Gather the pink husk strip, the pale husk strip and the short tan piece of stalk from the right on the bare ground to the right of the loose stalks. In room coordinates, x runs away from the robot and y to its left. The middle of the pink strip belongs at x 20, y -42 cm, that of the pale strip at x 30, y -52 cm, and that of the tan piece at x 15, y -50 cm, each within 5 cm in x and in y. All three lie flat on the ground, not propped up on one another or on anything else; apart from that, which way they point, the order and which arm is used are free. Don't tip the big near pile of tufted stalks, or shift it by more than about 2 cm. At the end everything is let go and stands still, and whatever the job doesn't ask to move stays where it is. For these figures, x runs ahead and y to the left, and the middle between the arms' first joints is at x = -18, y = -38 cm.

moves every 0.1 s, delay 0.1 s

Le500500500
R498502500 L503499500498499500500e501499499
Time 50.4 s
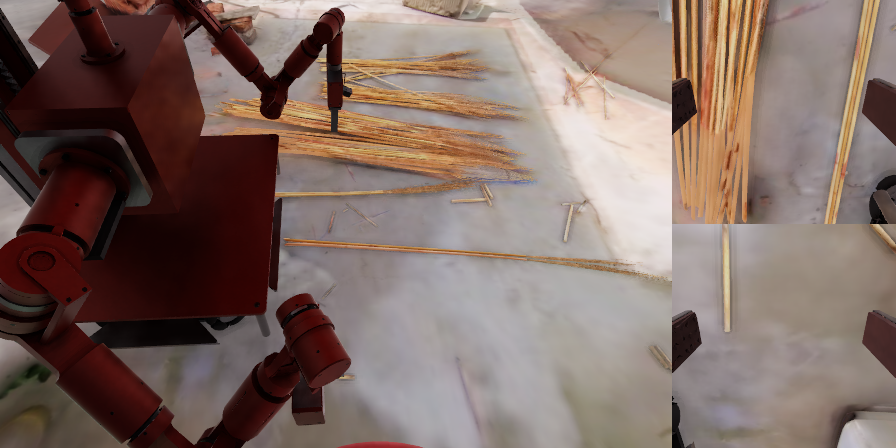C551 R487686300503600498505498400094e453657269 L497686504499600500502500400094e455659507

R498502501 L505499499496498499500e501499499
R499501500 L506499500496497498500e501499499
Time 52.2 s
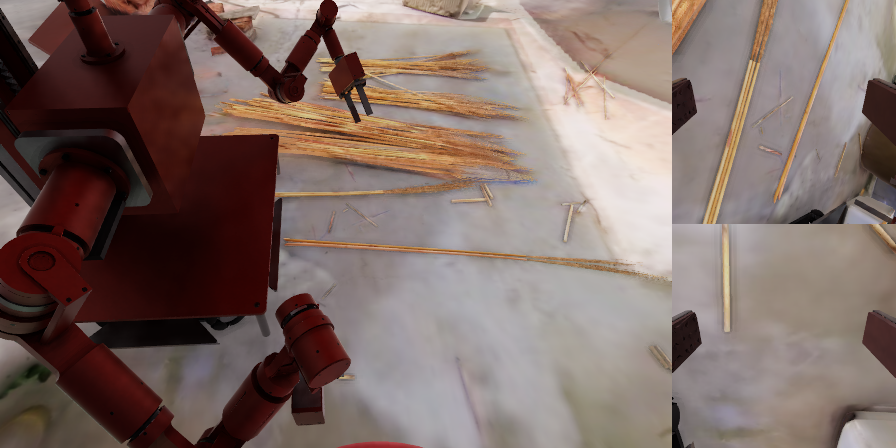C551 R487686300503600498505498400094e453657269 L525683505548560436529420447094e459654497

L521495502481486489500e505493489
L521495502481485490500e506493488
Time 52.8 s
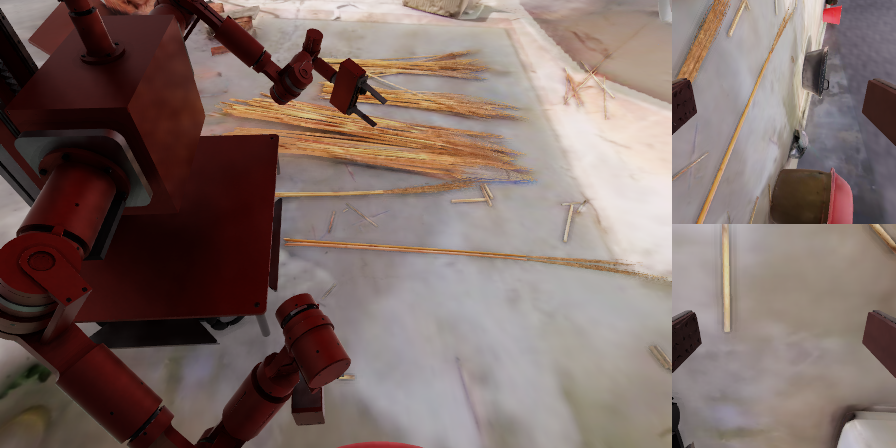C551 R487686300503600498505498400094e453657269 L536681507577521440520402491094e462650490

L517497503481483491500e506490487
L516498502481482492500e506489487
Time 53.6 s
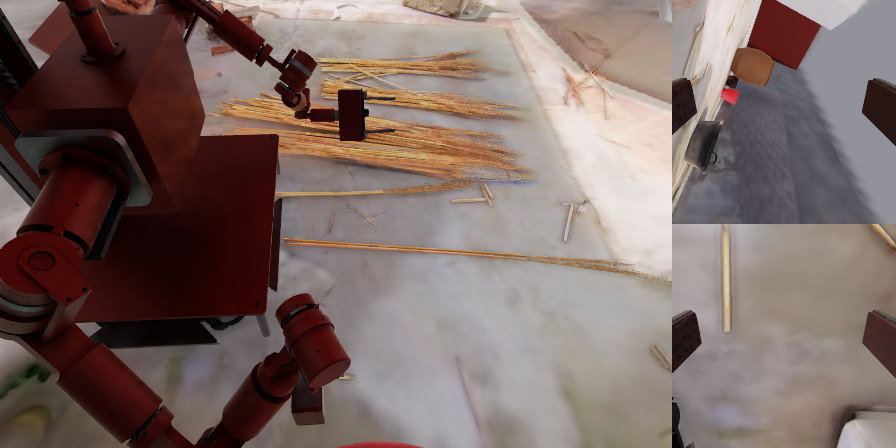C551 R487686300503600498505498400094e453657269 L547683508598485488492412547094e467640479

L508506495483485499500e505488491
L508506494483486499500e505488492
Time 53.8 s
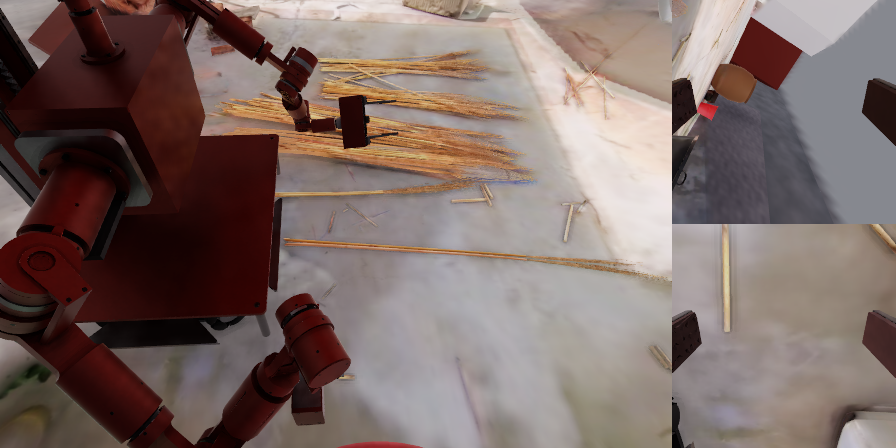C551 R487686300503600498505498400094e453657269 L549685507599484501486419557094e468638477

L508506492484487499500e504489493
L507505491485488500500e504489493
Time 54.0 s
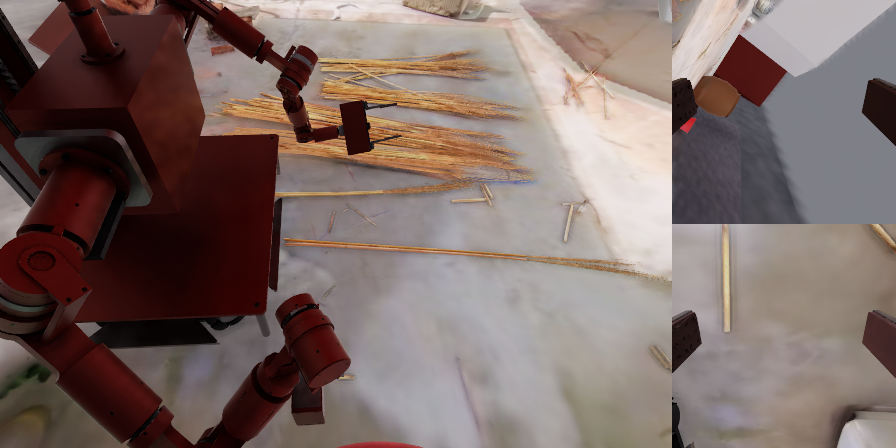C551 R487686300503600498505498400094e453657269 L550687505598484513479426564094e469635476

L506506490485489500500e504489493
L507505489486490500500e504490495
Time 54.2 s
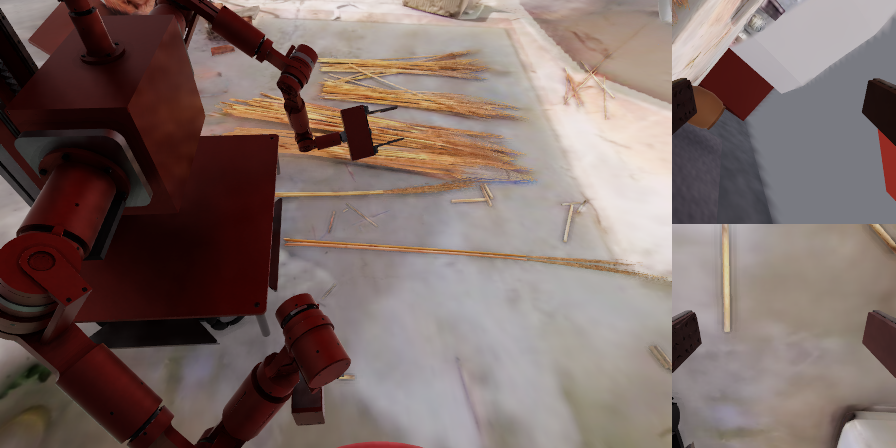C551 R487686300503600498505498400094e453657269 L551688503596487523474433570094e470633474

L506505490487491501500e504490495
L505503490489493501500e503490495
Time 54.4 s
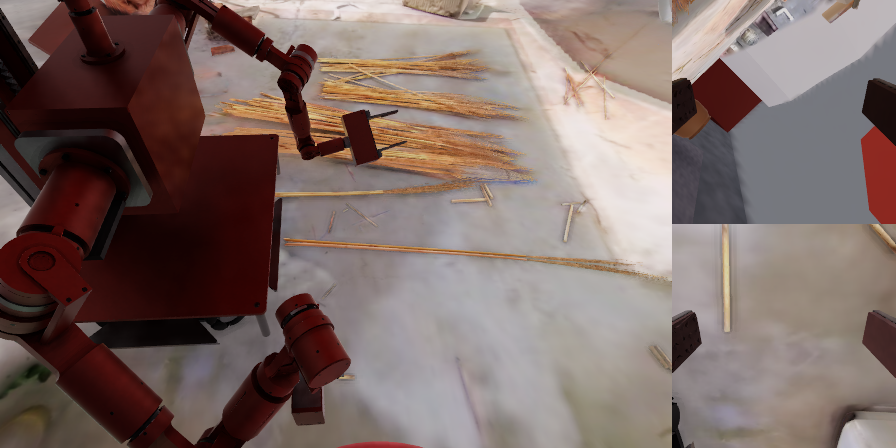C551 R487686300503600498505498400094e453657269 L553690501594491532469441574094e471631473

L504503490490494501500e503491496
L504503491491494501500e503492497
